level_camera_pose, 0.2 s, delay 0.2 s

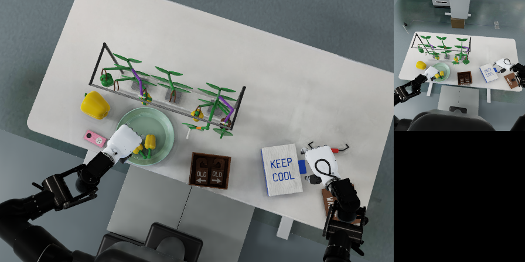R 354 1496 84, -41 91 -5, -14 -1 99, 72, tips -27 103 191, -28 191 205, -38 125 157, -59 130 148, -79 136 140. L -206 1498 143, 14 98 -10, 58 0 82, 49, tips 9 108 197, 10 189 202, 23 127 151, 45 133 146, 66 138 140. Camera 1560, 0 99 13, 100 0 0
R588874271459591495486499599072t500500500i500500500m500500500r500500500l500500500 L448874286514598490558500582049t500500500i500500500m500500500r500500500l500500500

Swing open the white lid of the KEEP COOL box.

R588880270459591494486500599060t500501500i499496501 L448874286514598490558500582055
